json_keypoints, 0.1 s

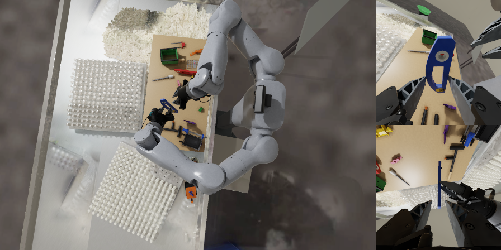R 423 2 332, 60 18 -78, 0 97 22, 29. L 458 36 248, -20 -74 -65, -92 -8 38, 46. Camera 334 175 1167, 1 -7 -100, -99 -10 0
{"right": {"points": [351.3, -19.3, 425.5, 422.9, -21.7, 326.2, 423.1, 25.6, 337.0]}, "left": {"points": [481.6, 124.1, 325.2, 427.6, 32.9, 260.1, 488.2, 38.4, 235.2]}}

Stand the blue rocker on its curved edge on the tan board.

{"right": {"points": [352.6, -19.3, 423.6, 423.8, -21.5, 324.1, 424.2, 25.1, 334.8]}, "left": {"points": [480.3, 122.2, 324.6, 446.8, 32.6, 251.5, 465.2, 34.2, 243.8]}}
